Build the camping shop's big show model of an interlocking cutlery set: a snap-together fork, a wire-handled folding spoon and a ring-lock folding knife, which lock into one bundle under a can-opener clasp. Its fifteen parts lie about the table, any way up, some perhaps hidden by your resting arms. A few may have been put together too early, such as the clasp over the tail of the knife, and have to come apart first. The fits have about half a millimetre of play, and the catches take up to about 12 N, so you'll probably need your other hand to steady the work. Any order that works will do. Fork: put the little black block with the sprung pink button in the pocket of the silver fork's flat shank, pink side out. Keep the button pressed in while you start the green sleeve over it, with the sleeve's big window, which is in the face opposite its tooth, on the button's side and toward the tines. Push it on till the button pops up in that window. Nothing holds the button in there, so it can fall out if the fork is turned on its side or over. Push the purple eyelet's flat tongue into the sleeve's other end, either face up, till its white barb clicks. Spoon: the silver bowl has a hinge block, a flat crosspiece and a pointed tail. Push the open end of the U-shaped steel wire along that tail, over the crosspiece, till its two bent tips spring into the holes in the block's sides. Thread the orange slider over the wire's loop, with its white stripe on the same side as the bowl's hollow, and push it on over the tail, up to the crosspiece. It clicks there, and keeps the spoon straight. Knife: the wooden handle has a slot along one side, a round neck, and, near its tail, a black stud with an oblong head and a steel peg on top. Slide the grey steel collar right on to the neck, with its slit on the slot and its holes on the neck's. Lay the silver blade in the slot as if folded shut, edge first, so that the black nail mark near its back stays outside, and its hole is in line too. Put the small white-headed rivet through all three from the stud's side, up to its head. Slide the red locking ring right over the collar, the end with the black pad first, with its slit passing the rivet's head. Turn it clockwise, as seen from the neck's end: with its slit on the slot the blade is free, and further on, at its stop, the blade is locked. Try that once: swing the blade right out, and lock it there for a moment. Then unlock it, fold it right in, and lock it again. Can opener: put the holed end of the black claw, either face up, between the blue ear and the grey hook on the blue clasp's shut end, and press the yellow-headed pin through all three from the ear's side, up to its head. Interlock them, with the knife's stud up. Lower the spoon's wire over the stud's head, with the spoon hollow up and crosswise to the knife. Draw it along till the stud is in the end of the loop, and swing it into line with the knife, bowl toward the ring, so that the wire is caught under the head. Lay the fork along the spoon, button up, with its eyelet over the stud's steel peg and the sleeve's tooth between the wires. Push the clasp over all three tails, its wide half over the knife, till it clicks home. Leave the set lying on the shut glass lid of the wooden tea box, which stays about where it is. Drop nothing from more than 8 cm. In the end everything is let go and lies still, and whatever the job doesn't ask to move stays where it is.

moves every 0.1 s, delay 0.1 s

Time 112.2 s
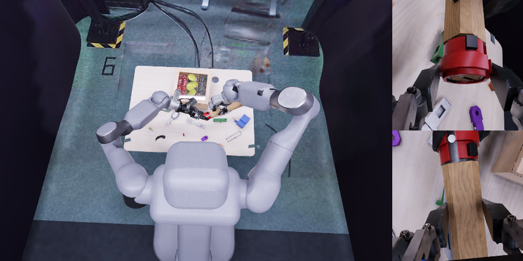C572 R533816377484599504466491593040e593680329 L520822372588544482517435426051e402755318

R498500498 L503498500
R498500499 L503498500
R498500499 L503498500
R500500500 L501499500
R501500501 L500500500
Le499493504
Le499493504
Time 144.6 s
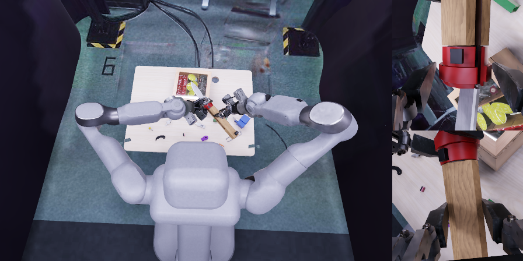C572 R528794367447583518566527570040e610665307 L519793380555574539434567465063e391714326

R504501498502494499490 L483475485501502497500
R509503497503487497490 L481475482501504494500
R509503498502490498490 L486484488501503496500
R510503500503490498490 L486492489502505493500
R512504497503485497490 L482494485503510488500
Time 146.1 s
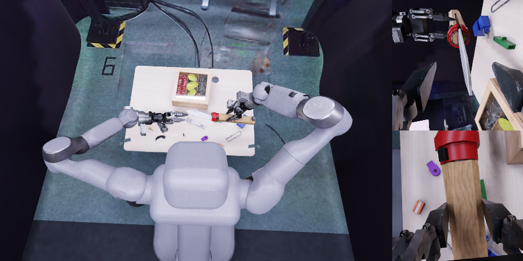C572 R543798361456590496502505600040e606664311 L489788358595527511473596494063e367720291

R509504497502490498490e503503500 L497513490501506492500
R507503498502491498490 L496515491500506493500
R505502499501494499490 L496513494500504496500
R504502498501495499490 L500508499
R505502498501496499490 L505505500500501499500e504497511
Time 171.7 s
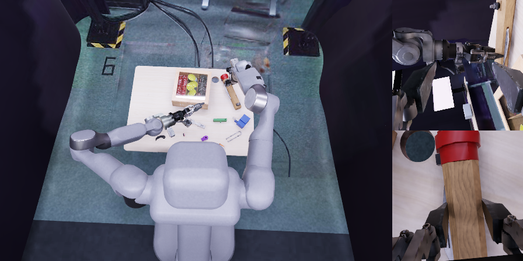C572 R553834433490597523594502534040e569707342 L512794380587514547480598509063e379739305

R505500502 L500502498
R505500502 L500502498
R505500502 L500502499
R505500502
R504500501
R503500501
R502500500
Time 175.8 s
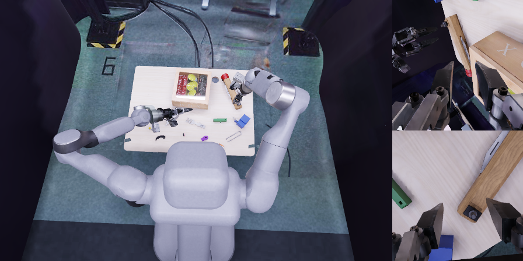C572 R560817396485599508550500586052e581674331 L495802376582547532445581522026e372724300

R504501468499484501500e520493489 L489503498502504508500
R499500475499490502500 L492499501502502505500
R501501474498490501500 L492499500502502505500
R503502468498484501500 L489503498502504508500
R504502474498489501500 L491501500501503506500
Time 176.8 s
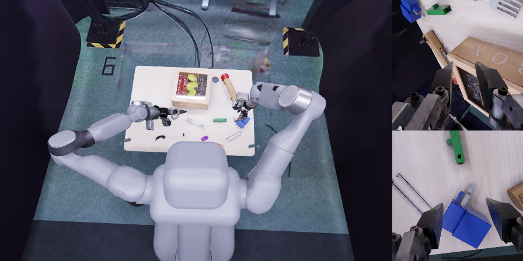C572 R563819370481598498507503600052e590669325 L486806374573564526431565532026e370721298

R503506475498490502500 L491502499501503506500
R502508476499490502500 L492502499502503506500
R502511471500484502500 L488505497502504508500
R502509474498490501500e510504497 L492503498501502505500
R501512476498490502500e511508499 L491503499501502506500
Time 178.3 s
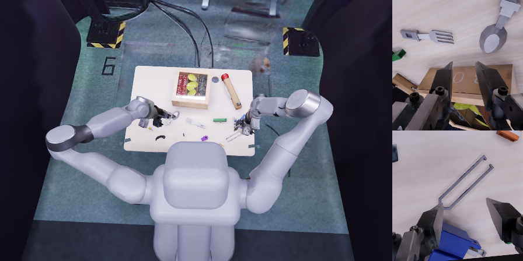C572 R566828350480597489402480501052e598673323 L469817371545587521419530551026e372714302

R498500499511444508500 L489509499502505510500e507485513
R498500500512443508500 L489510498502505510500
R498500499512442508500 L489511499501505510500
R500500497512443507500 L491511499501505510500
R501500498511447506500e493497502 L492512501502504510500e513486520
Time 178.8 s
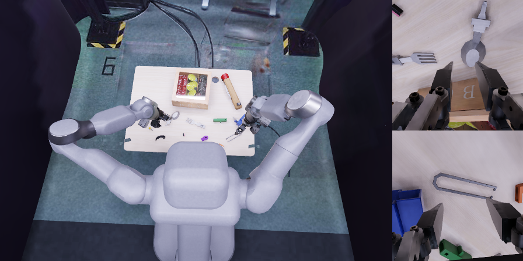C572 R565828352479597489451479415052e599674322 L463822371530593520420514558026e375710308

R501500498511448506500e494497502 L493513501502504510500e516483523
R499500500511448507500 L494514501501505510500
R500500500511448506500 L497514502501505510500
R499505499507469504500 L499511503501503506500e517490520
R498509497502491502500 L501508501e514486515
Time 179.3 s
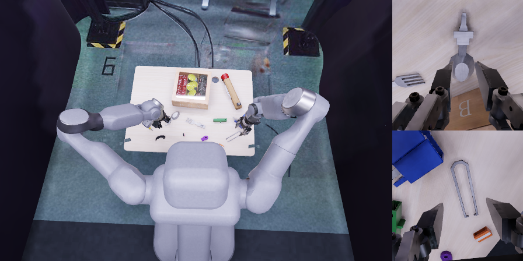C572 R564829352479597489545500411052e594672325 L462830371516596522424498565026e383705318

R499511495499497501500 L496505502
R499509497 L498504502
R498507499500498500500 L500503501e509490508
R497506499 L501503501e511487510
R497507499500498501500 L498502502
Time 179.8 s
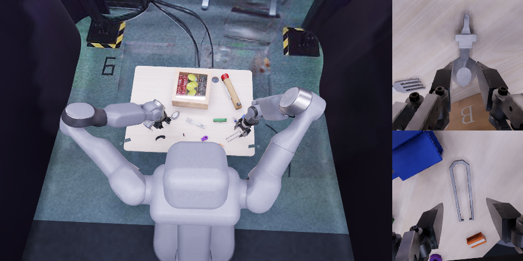C572 R563832350479597487548499412052e593675326 L461832372516596522424498565026e387701322

R499507499 L498502502
R499505499500499501500 L500502501
R498503500 Le508492506
R499501501 Le507492505
L498499501
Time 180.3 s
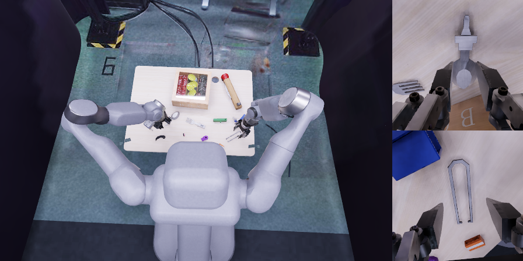C572 R563834350478597486549499413052e593677327 L461833372516596522424498565026e390699324

hold
hold
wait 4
R498506499501500500486 L501506502501500501500
R497510498501500500486 L502511503502500502500
R498508496499500500489 L503510500
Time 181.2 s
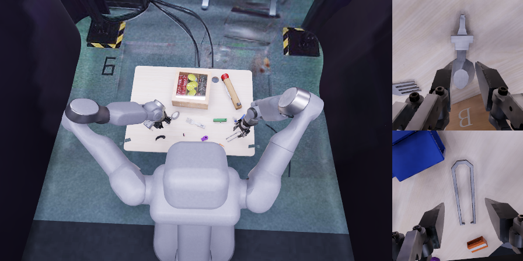C572 R562836350478597488549501413042e593678328 L461835373514596523424495565026e391698326

R498506497 L503509500
R498506499 L503508503e510499509
R498507498 L503508503e511498509
R499506499 L501506502
R499505499 L500506501
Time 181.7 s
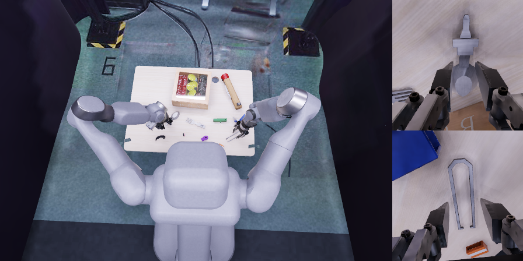C572 R561839349477597487549500413039e593680329 L462838374514596524424495565026e395700328

R499504500 L502507500
R499505500 L502507500
R499504500 L502505501
R500503499 L501503501
L501502501
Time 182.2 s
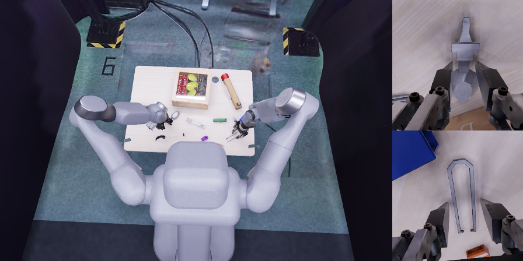C572 R561841349477597487549500413039e592682330 L462841374514596523424495565026e396701330

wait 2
L502500500
L502500500
R500501500500500500461 L501500500500500500474
R500501500500500500461 L501500500500500500474
R501500499500500499472 L501500500500500500483
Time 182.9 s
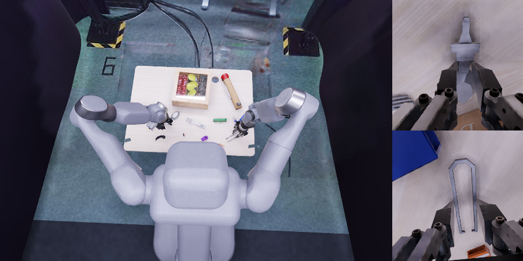C572 R561841349477597487549500413027e592682330 L462841374514596523424495565014e396701330

R501500499500500500475 L501500500500500500489
R500500499500500500475 L501500500500500500489
R501500499500500500475 L501500500500500500489
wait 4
R501490499 L500486500
R500480499 L500473500
R499473501497504501490 L503467502500499491490
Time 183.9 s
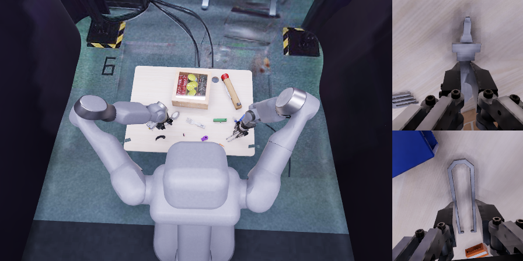C572 R561839349478597487550500413025e593680329 L462838374513596523424495565011e395700328

R498471500494509503490 L507468501500497483490
R497473500493511504490 L506472500500496482490
R497474499493512504490 L511474498500497482490
R495475498492512504490 L513475499500496481490
R495476497492512505490 L514474500500496481490
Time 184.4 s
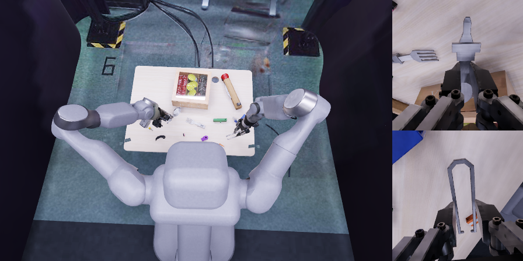C572 R560826346469593480534491406025e597674323 L467824373540589522423519561011e382697316

R494477498492512505490 L515475500500496481490
R494476496492513504490 L516476499500496481490
R494476496492513504490 L515478498499496481490
R493476494492512505490 L516478499499496481490
R492477494492512504490 L516478500500496481490e490517484
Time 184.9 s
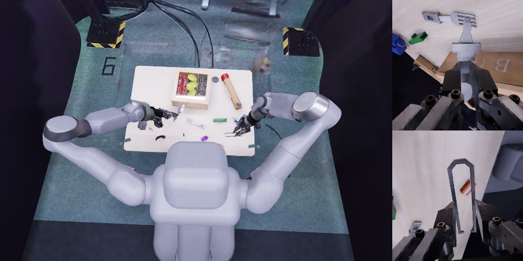C572 R556815344456586475513478403025e603670318 L476811372567571524431547555011e374701306

R492477494491512504490 L516479499500496481490e491518486
R491477494491512505490 L516479499499496481490
R492478494492513505490 L516480498499496481490
R491478493492513504490 L516480499500496481490
R490477493491512504490 L516481498499496482490
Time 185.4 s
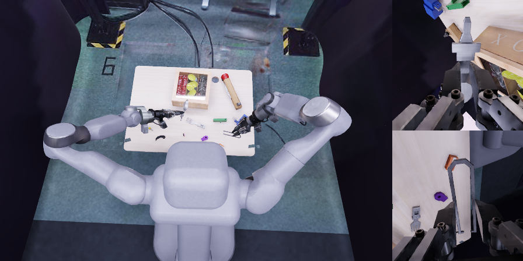C572 R552804340443578473493463407025e608668311 L486799371585544528448569550011e371709302

R490477494491512505490e517499482 L517481498499496482490
R490477494492512505490e519500480 L519480497500496481490
R488476495492513505490 L518482496499497481490e503523503
R487476495492512505490 L518482496499497481490e505525504
R488477494492512505490 L518481499499496481490
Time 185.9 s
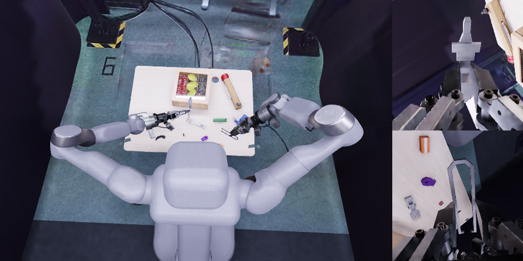C572 R547792336431568477475447419025e616667302 L496787369593510535474586545011e373719304

R488477495491512505490 L520482497499497481490
R488476496491512505490e517502478 L520481497500497481490
R488477497492512505490e519504475 L519482497500496481490
R485476500492513506490 L519482497499496481490
R485477500492513505490 L519482496499497481490
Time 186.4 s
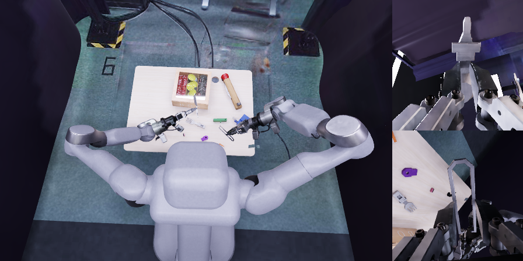C572 R541782334421559482465433434025e621667293 L504777368589481541500591542011e379731309

R485479503492512504490 L519481497499497481490e517537503
R485479505492512505490e513506482 L519482498499496481490e519539501
R487484508493510504490e513510485 L516484498500496484490
R489488509495508504490 L514488498500498487490
R491491509497506503490 L509490500500498490490
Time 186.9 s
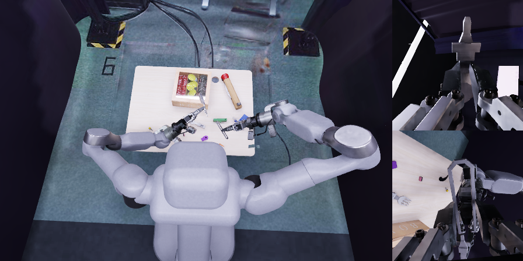C572 R534773337414551493458422454025e626669286 L514768366575454546528587541011e389748311

R493494507497505502490 L507492500500498492490
R496496504498503501490 L503496500500499496490e504514493
R497497504e505507497 L503497500500499497490e503513491
R496497505e505507498 L502496501500499496490
R495496507 L505494499500499495490
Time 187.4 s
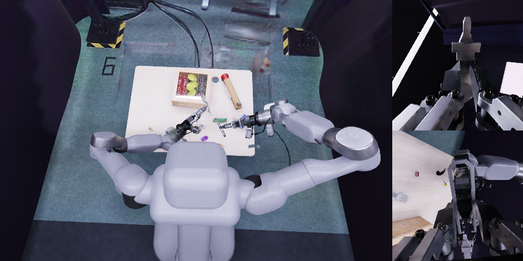C572 R532772339413549495457420459025e627670285 L517765366570447548536584541011e393756309

R496497506500501501490 L504495500500499496490
R498498505 L503496500500499496490
R498499505 L502496501501499497490e504513491
R498498505 L503496500501500497490e503513490
R498498503 L500498501
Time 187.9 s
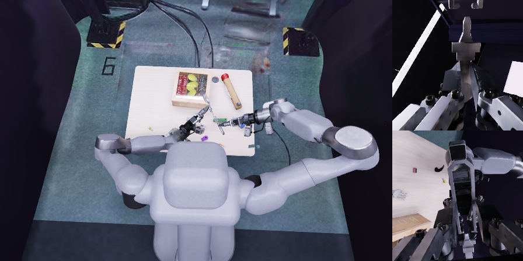C572 R531771341413549496457419459025e627671286 L519763366566443549540582541011e396760308

R499499502
hold
hold
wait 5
R499499502
R498499504
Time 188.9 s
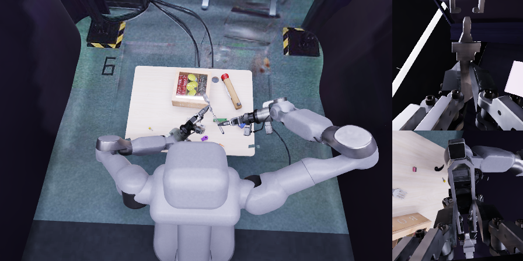C572 R531771342413549496457419459025e627671287 L519763366565442549541581541012e396762307

R497499505500501501490
R497499505
R498500504501501500490
R498500505
R497499505
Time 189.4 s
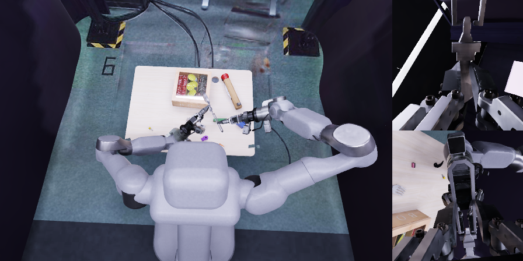C572 R530771344412548497457419459025e626671288 L519763366565442549541581541012e396762307

R497499505501501500490
R499500503
hold
hold
hold
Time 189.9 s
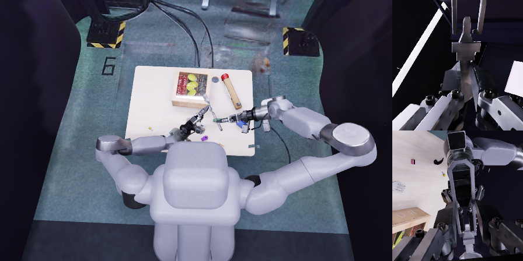C572 R529770346412548499457420459025e626671289 L519763366565442549541581541012e396762307

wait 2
R500501500500500501490
hold
R499501501
R499499502
R499499502
R499499502
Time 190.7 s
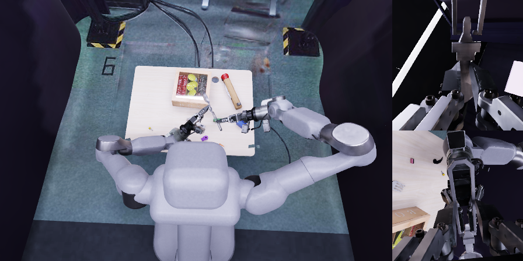C572 R528771346412547499457420459025e626671289 L519763366565442549541581541012e396762307

R499500502
R499500502
R499500502
R499499503
R499499502
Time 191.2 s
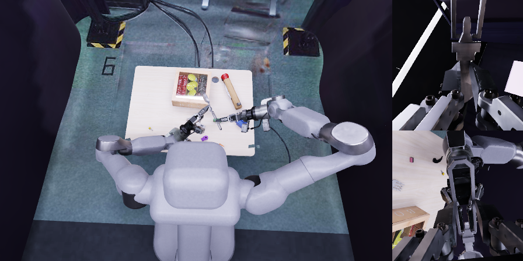C572 R528770347412547499457419459025e626671290 L519763366565442549541581541012e396762307

hold
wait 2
R497500502
R496500504 L501500499
R496500505
R497499505
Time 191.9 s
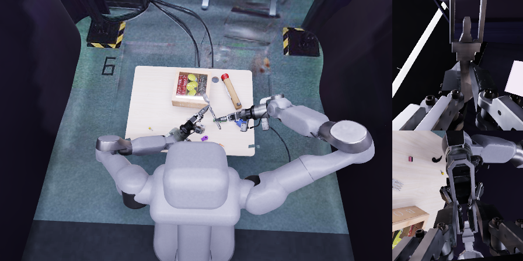C572 R527770348412547499458419459025e625671291 L518763366565442549541581542012e396762307

R498499504 Le499505492
R498499504 Le499506491
R498499504
R499499503
hold
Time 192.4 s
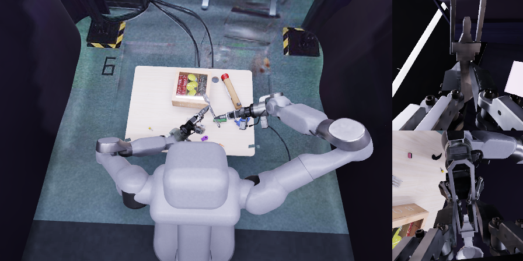C572 R526770350412547499458419459025e624671293 L519763366565442549541581541012e396763305

L500500499
hold
hold
R500500501 L500500500
R500500500 L499499500
L499500500e499503494
Le499503494
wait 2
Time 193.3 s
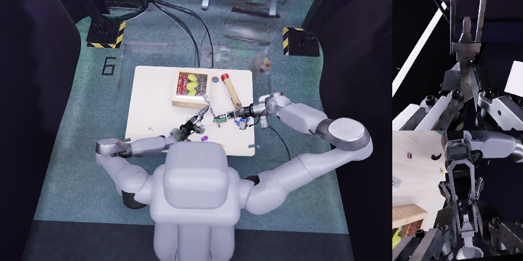C572 R526770350412547498458419459025e624671293 L519763366565442549541581541012e396764303

hold
R500501500500499500524
R500501500500499500524
R500500500500500500521
R499500498499500501508
R500500497
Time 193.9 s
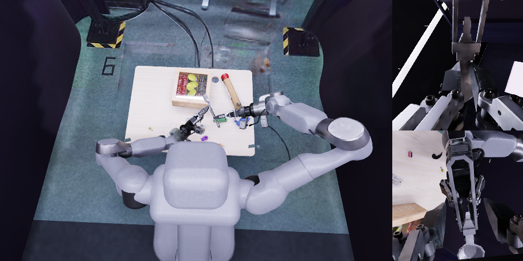C572 R526770351412547499458420459047e623671293 L519763366565442549541581541012e396764303

R500501497
R500500498
R499500498
R508496497502495499500
R518492497504492499500
R522497499507489498500
R522505497509486497500
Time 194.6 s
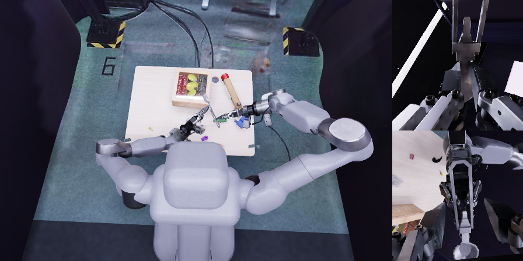C572 R531768350413548494461422452048e623671293 L519763366565442549541581541012e396764303

R517512496510484497500
R513517495510484498500
R510521493509484498500
R508522492508484497500 Le499503495
R506522492509483497500 Le499504494
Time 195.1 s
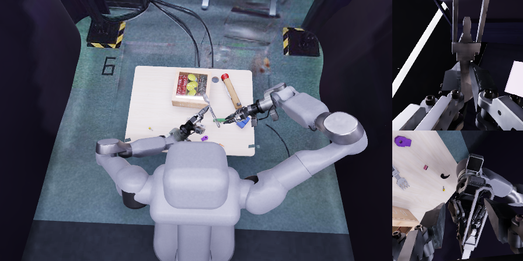C572 R539775348419555479474435429048e621672299 L519763366565442549541581541012e396764303

R505523492509483497500
R504523492509484497500
R503523491509483497500
R502523491509483497500
R502524492509484497500e492507513 L501499499
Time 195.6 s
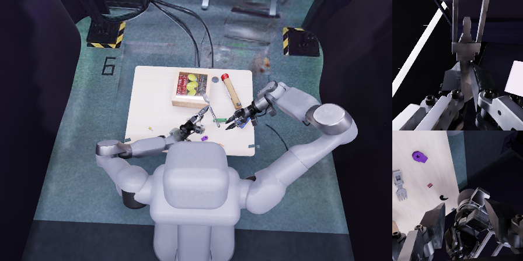C572 R541788345432565467497453412048e615674308 L519763366565442549541581541012e396765302

R502523492509484497500e493507512
R501523492509483498500
R500523492509483497500
R500524492509484497500
R499523491509483497500
